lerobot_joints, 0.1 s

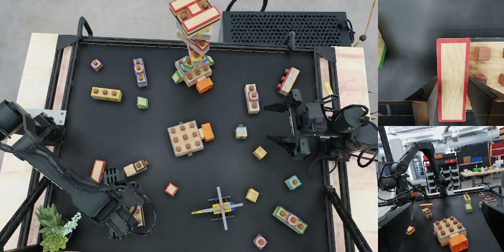R joints -14 9 0 14 -15 10, 17 -211 209, -1 99 10, 99 3 -15, 80. L joints -39 108 68 -47 -5 -53, -206 190 30, 2 -9 -100, -97 -24 0, 31. Camera -223 -13 959, 28 2 -96, 5 -100 0
{"right_j1.pos": -14.1, "right_j2.pos": 8.8, "right_j3.pos": 0.1, "right_j4.pos": 14.4, "right_j5.pos": -15.2, "right_j6.pos": 10.3, "right_grip.pos": 100, "left_j1.pos": -38.9, "left_j2.pos": 107.7, "left_j3.pos": 68.1, "left_j4.pos": -47.5, "left_j5.pos": -4.9, "left_j6.pos": -53.1, "left_grip.pos": 39}

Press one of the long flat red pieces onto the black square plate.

{"right_j1.pos": -14.1, "right_j2.pos": 8.8, "right_j3.pos": 0.1, "right_j4.pos": 14.4, "right_j5.pos": -15.2, "right_j6.pos": 10.3, "right_grip.pos": 100, "left_j1.pos": -38.6, "left_j2.pos": 108.0, "left_j3.pos": 68.5, "left_j4.pos": -48.0, "left_j5.pos": -4.4, "left_j6.pos": -53.3, "left_grip.pos": 58}
